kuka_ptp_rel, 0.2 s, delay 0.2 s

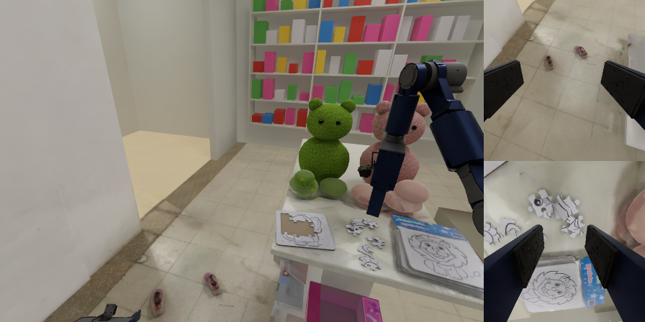R joints -6 80 78 -49 18 132 -54, 587 -331 68, 0 1 -100, 84 -54 0, 43. L joints -78 -88 105 -102 18 44 -22, 579 379 -350, 75 -1 -66, -1 -100 0, 86. Torso joints 461. Base. Camera 107 2 404, 91 0 -41, 0 -100 0

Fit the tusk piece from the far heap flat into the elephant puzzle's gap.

R: PTP_REL {A1 -0.28, A2 -0.48, A3 -0.84, A4 0.13, A5 1.00, A6 -0.94, A7 -4.41}
R: GRIP(42.9)
